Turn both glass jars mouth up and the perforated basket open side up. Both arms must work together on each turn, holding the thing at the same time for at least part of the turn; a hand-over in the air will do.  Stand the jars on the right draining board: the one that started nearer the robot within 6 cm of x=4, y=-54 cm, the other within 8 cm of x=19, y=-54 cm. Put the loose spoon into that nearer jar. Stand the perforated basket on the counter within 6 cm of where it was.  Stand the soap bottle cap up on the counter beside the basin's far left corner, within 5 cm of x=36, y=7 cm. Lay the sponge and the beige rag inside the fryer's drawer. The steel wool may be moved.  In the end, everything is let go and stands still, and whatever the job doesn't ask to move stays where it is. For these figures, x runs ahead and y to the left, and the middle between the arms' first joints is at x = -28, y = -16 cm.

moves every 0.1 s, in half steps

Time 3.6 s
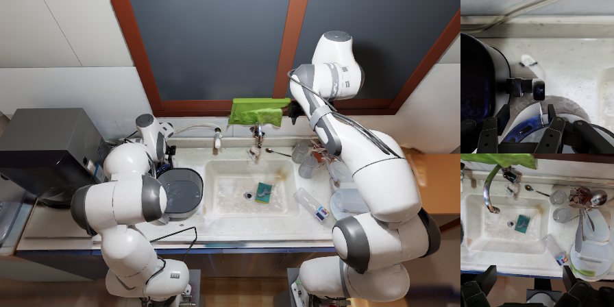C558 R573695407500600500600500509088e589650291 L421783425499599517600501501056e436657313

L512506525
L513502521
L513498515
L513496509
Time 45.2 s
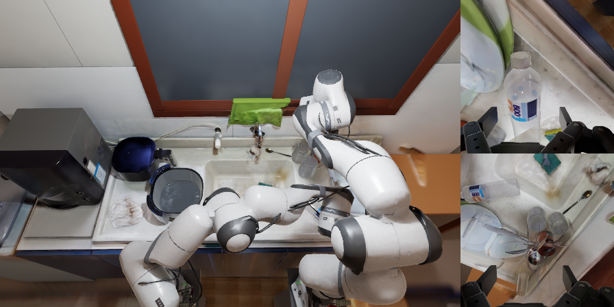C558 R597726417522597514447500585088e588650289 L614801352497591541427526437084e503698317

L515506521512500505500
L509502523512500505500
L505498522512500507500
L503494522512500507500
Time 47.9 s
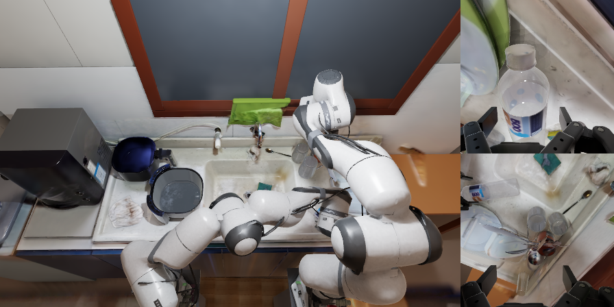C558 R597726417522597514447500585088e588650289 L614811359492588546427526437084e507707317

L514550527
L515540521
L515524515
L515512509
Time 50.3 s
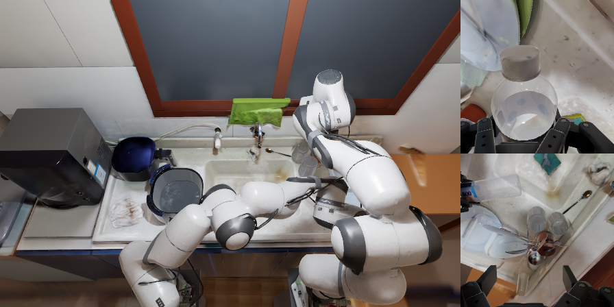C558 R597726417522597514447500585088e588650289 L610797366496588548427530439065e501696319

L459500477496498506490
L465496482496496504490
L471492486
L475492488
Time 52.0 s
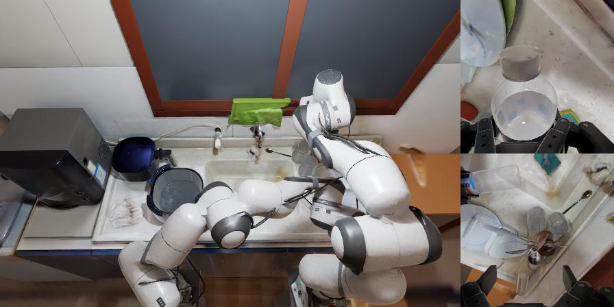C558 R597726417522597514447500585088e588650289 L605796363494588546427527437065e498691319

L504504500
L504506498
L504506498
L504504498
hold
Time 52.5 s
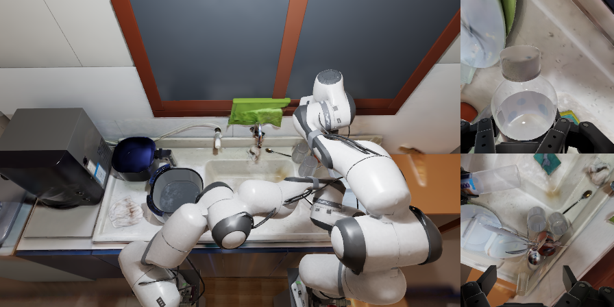C558 R597726417522597514447500585088e588650289 L605797363494589546427527437065e499692319

hold
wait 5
L488494503
L480488507498500498490
L459476509498500496490
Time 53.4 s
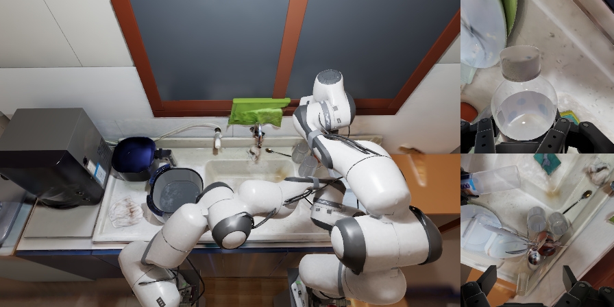C558 R597726417522597514447500585088e588650289 L605797364494589546427527437065e498691319

L441464514496498494490
L425454511495498492490
L417448507495500490490
L412448502495500490490
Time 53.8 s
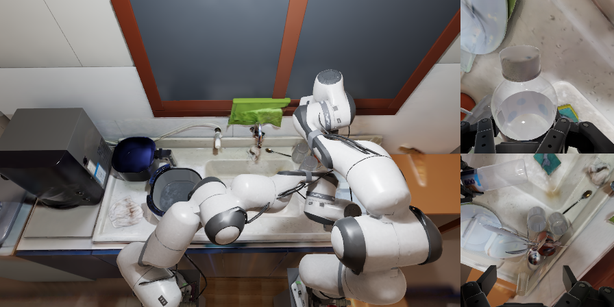C558 R597726417522597514447500585088e588650289 L599792368495590544429528435065e492685320

L408450498495500490490
L408452496495500490490
L408454496495500490490
L408454496497500490490
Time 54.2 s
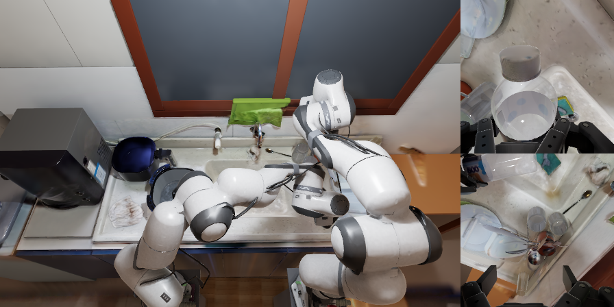C558 R597726417522597514447500585088e588650289 L589786370498591542432529433065e483676319

L406454496497500492490
L406454496497500492490
L408454496497500490490
L408456496495500488490
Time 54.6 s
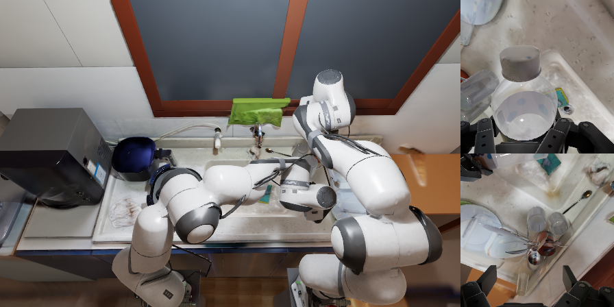C558 R597726417522597514447500585088e588650289 L579780372501592540434530431065e474668316

L406458498495500488490
L406460500495498486490
L406462502495498486490
L404466504495496484490
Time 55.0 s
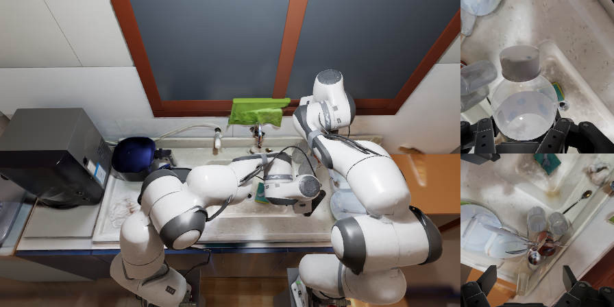C558 R597726417522597514447500585088e588650289 L569774374506593535437531429065e465661311

L404468504495496484490
L403470506495494484490
L403472506495494482490
L405472508495494482490
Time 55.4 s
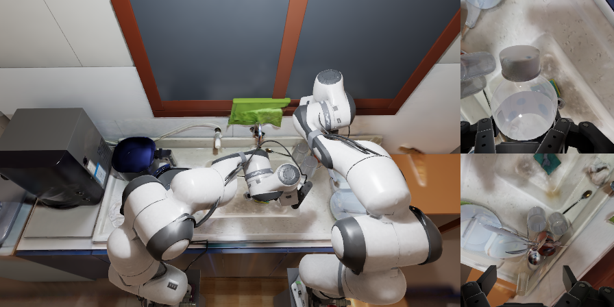C558 R597726417522597514447500585088e588650289 L560771377512594531441532426064e459656304

L405472508497492482490
L403472510497492482490
L403472512499492482490
L403470516499490484490
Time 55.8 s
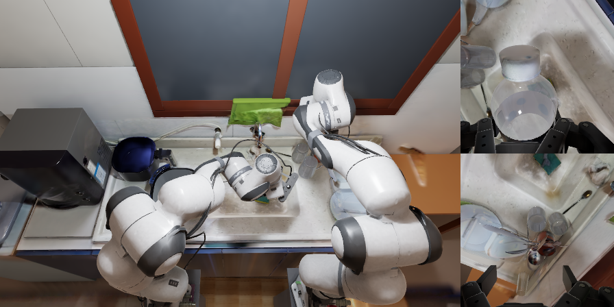C558 R597726417522597514447500585088e588650289 L549766379521595524447532421064e454653294

L400470519501490484490
L402470522501490484490
L402472522501490484490
L405472518499490484490
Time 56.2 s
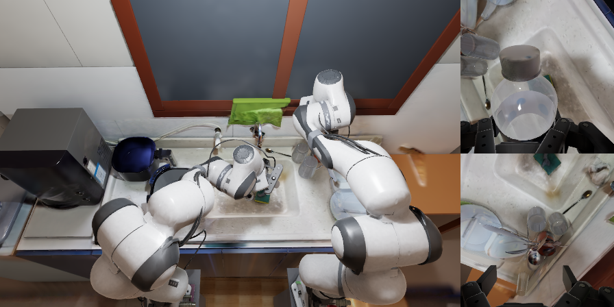C558 R597726417522597514447500585088e588650289 L538762383529593521453533418064e451651287

L407472516499488484490
L407474514497488486490
L407474512495488486490
L407476510493490486490
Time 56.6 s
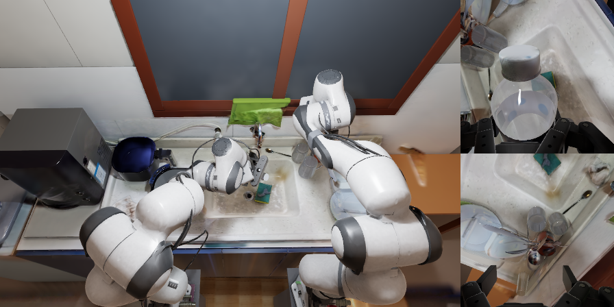C558 R597726417522597514447500585088e588650289 L528758388537591520460535415064e447651283

L409476508493490486490
L409476508493490486490
L411478506491490485490
L413482508491488483490
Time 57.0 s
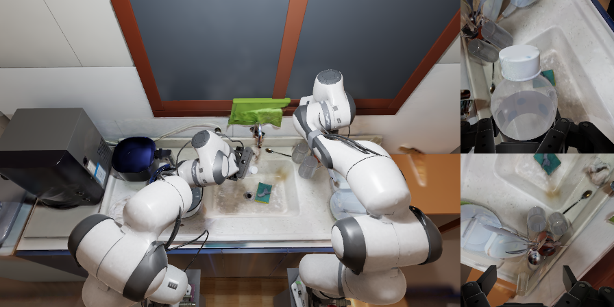C558 R597726417522597514447500585088e588650289 L518755391543589517465534413064e444650280

L415488512489488483490
L417496517489488481490
L418502521487486479490
R498510496502498498500 L422508527487486477490
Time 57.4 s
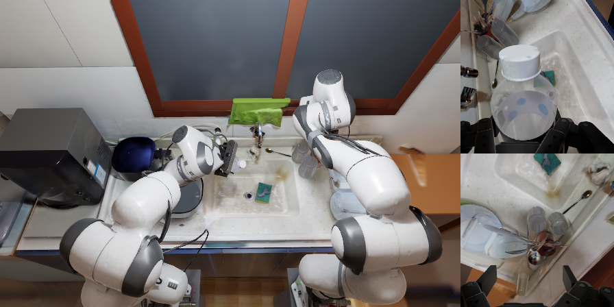C558 R597726417522597514447500585088e588650289 L507753395553584514473532409064e441650281

R497520492504496496500 L424514533485486477490
R493538482509492491500 L427522541483486477490
R491552477515488487500 L429526549483484477490
R492562471519486485500 L430530554481484477490
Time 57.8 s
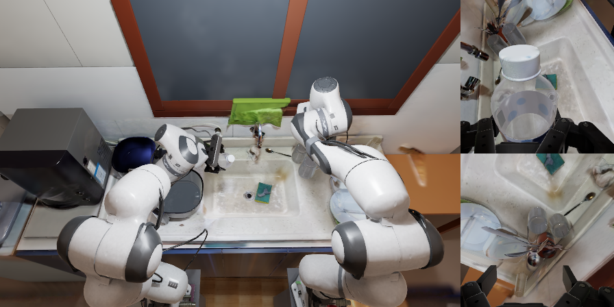C558 R596731415524596517444500583088e588650286 L498754400562577512483529406064e440650285

R490566465521486483500 L430532556482484475490
R491566461521486483500 L430532556482486475490
R489566461521486483500 L430532558482486475490
R489564461523486483500 L430532558482484475490
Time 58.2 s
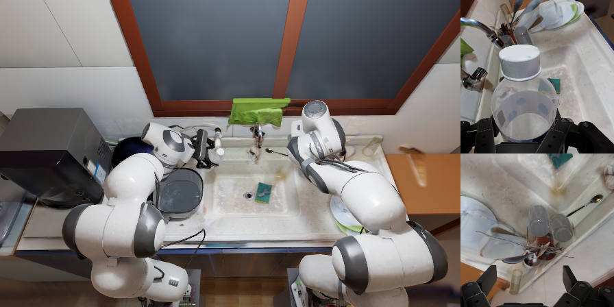C558 R595741411529593524438499579088e587650279 L491756406571570510490524403064e439651294

R488564463523486483500 L430532556482484475490
R488562463523486483500 L430532556482484475490
R488562463521486485500 L430532554480486475490
R490562465521486485500 L428534555480486475490
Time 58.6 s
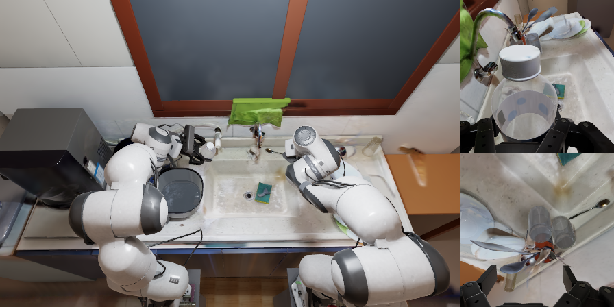C558 R593751405534588534432497573088e585651273 L482758414579560509499517402064e438654305

R492560467523486485500 L428534555480486475490
R492562469523486485500 L428536555479484477490
R492562471521486487500 L430536556479486477490
R492564475521484487500 L432538554481486479490
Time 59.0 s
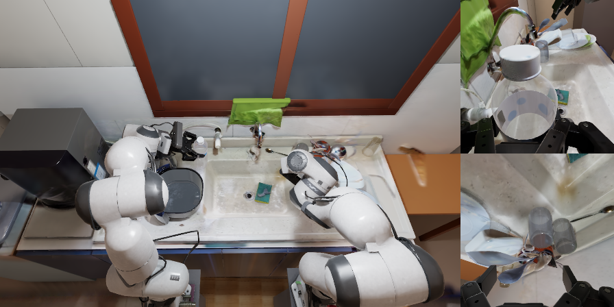C558 R592762400538580546426497567088e581652271 L473761422587549510506509401064e436660318

R493564482521484487500 L432540554483488481490
R495568490521484487500 L434542556485490485490
R494570494519484489500 L436544556487492489490
R494576502519484491500 L438546558488492493490
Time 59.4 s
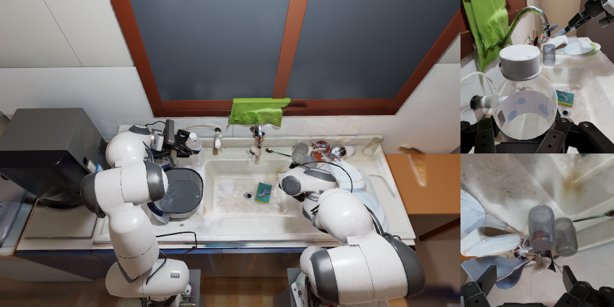C558 R593771398542570558420499560088e574652274 L465765430590543511510505401064e433666328

R489580509516484493500 L438546558488494495490
R487584519516482495500 L440548558488494495490
R486584531516482495500 L438548558488494497490
R482588535516482497500 L445556548488494497490
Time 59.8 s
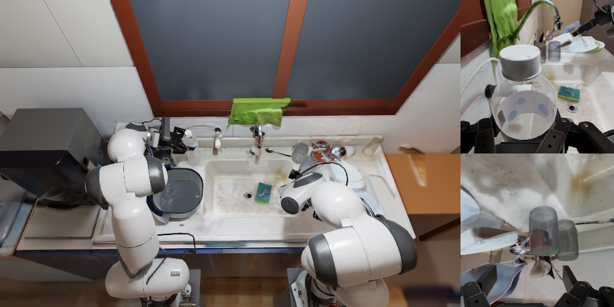C558 R595780397543561567415502553088e574652283 L460770437590542511510504401064e430672336

R480592535514484497500 L451562539488494497490
R478574529508488503500 L464550526488494497490
R480572529506490504500 L473548514490494497490
R484562531506492506500 L480544507490494497490
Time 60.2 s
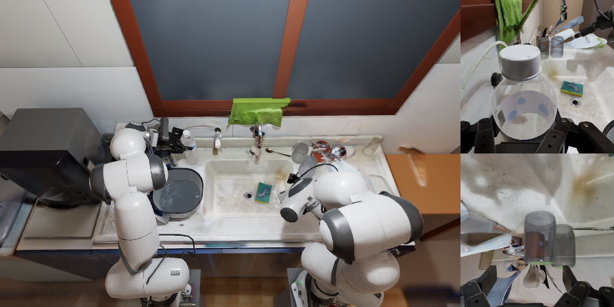C558 R596790400541553574412504547088e584652298 L456777442590542510510503401064e428679342

R488556533506494504500 L482540501492494497490
R490552533501496508500 L482534499492494497490
R492548532499498508500 L482528499494494498490
R494540530499498510500 L480522499494494500490
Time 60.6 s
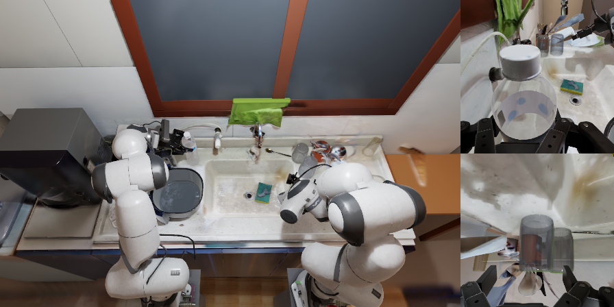C558 R596794403541552575411504545088e591654307 L456781442590542509509502400064e428682344

R496536528499498508500 L480520499494494500490
R496532526499498508500 L480518499494492500490
R496530524499500508500 L480520499494492500490
R496530524499500508500 L480520499494492500490
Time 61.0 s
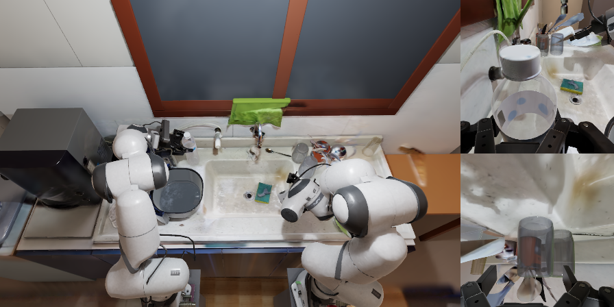C558 R597797405540552576411503545088e594656312 L456782442590542509509502400064e428682344

R495526520500498506500 L480520499494492500490
R493522516500498506500 L480518499494492500490
R491520511498498506500 L480516499494492500524
R491516511498498506500 L480514501494494500524
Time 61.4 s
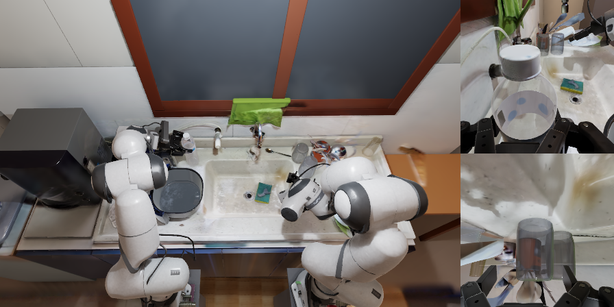C558 R597798406540552576411502546088e596657314 L455783442591541510510501401068e427683344

R491514511 L486510501496494500524
R493514510 L494508500496496502517
R493514508 L500504500496498502508
R496512504 L504502498
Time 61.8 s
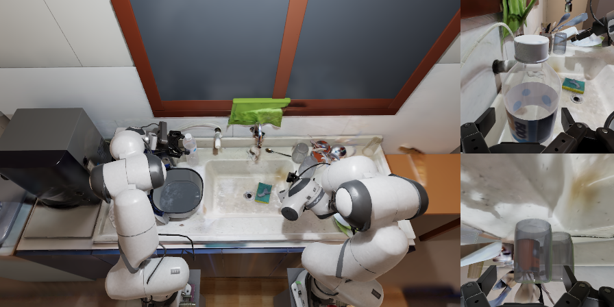C558 R597799407539552576411501545088e598657315 L453784442591541511513500401089e426683344

R494508502 L504500496
R494502502
R496498500
R496496500
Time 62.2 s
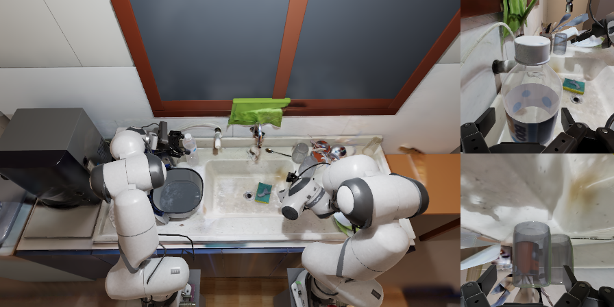C558 R596800408538553575411501545088e599658317 L454784442591541511513499401089e426683344

R498496498
R498496498
R500496498
R500496498
R502496498
R502496498
R502494498
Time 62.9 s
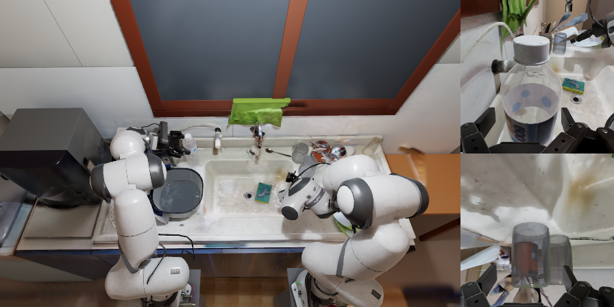C558 R596801408538554575411500545088e599658317 L454784442591541511512499401089e426683344

R502494498
R502494498
R502496498
hold
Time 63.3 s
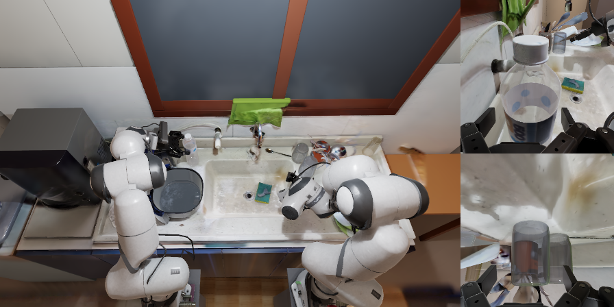C558 R596800408538553576411500545088e598658316 L454784442590542511512499401089e426683344

hold
R500502496
R500502496
hold
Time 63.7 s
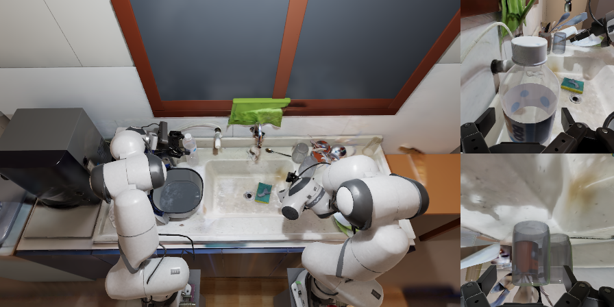C558 R596800408538553576410501545088e598657316 L454784442590541511512499401089e426683344

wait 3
R505506510502508500500
R509514521502516500500
R519518541502520500500
R524524560500520500500
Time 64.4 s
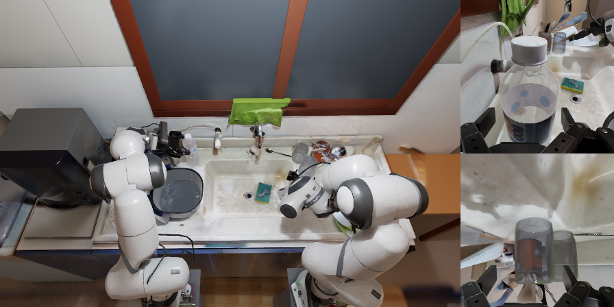C558 R598799409541552574412500548088e599658316 L454784442590541511512499401089e426683344

R531528570498514500500
R537532571496510500500
R532532556496508500500
R527530548496506500500
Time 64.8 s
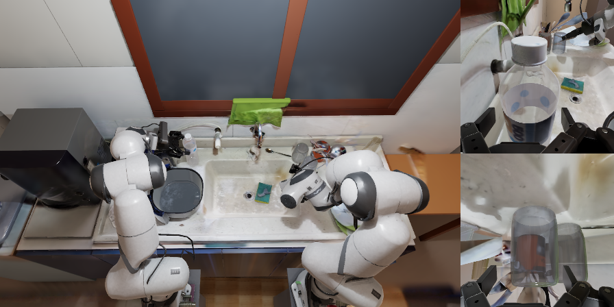C558 R603800418546552572415500553088e603661322 L454784442590542511512499401089e426683344

R519528543
R517524539
R516524537
R512524531
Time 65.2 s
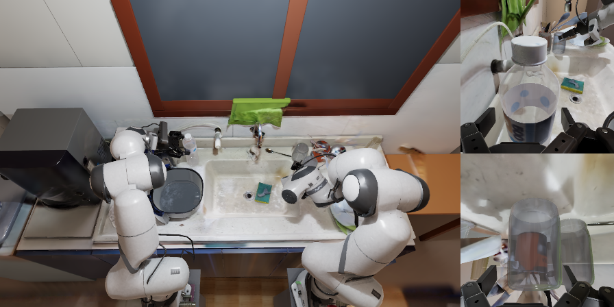C558 R606800422547552571416501554088e606663324 L454784442590542511512499401089e426683344

R510524529
R508524527
R508524527
R508524527
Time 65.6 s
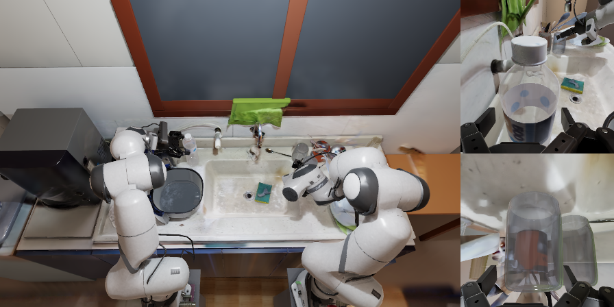C558 R607800425547551572416501555088e607664325 L454784442590542511512499401089e426683344

R507526522
R503526516
R501526512
R499526510
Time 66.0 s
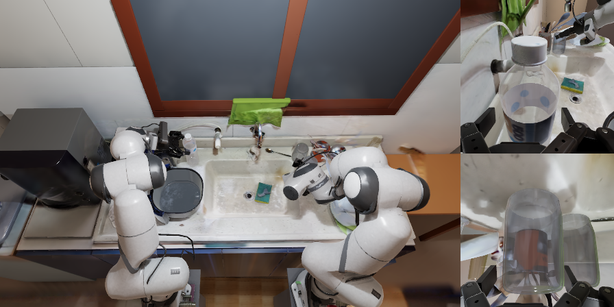C558 R608800426547552571416501555088e607664326 L454784442590542511512499401089e426683344

R499524510
R499524510
R501522510498498502460
R499516508498498502460
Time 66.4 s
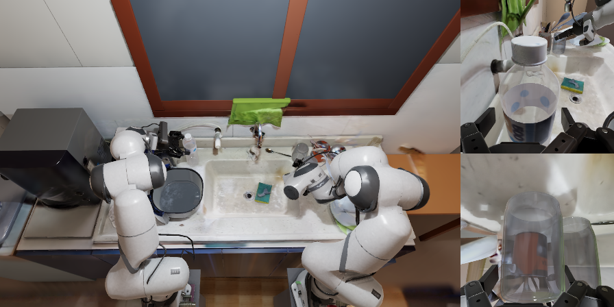C558 R608802427546553571416501554080e608666327 L454784442590542511512499401089e426683344

R498510506500498502460
R498504502500500502460
R496504498500500502460
R496504496500500502460
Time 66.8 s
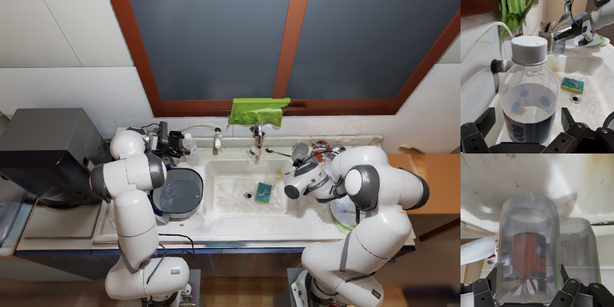C558 R608802428546553572416501554075e609666328 L454784442590542511512499401089e426683344

R496504496
R496504496
R496504496
R496504496
R496504496
R498504496
R498504496
R498504496
R498504496
R498504496
R498504496
R498498496
R498492496
R498480496 L490494501
R498466494 L480488499
R500452494 L460476497
R504440494 L442464492
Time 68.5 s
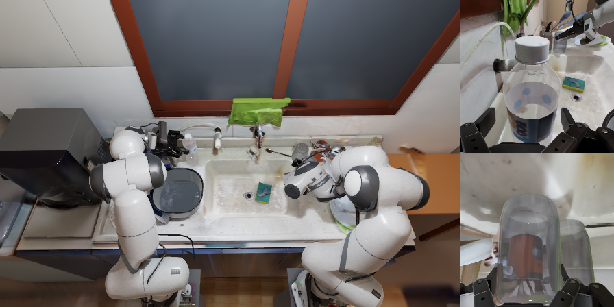C558 R606802427543555571415499552075e608665327 L451783442590542512513500401089e426682344

R507438488502504496490 L435452484
R505440480505504492490 L433440476
R496442464505504490490 L446428460498502494500
R485446449507504490490 L459418449497502492500
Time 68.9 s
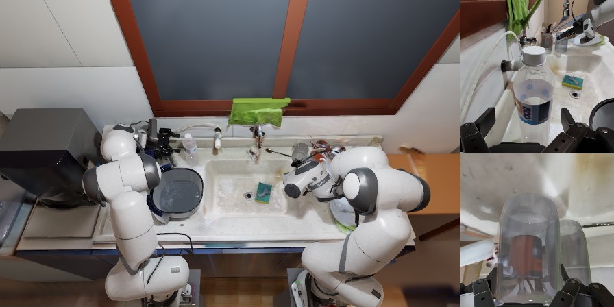C558 R604801424543557570415499553075e606663324 L441776441590543513514502401089e423680341

R487446455507504490490 L477432452497502492500
R489444457509504491490 L492430439497502490460
R493442459509504489490 L501428430497502490460
R495442458511504489490 L505422422497502490460
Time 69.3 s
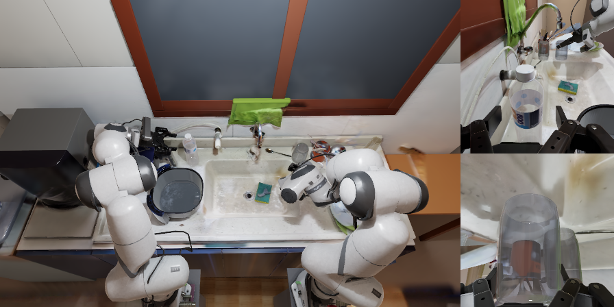C558 R599801418542558570415499552075e602661321 L439767435591540513513502401071e422674335

R491440453509504491490 L512416415497500488467
R489438449509506491490 L518412413497500488476
R493438457507506490490 L519426421497500490486
R489434453502506494490 L531434426497500490495
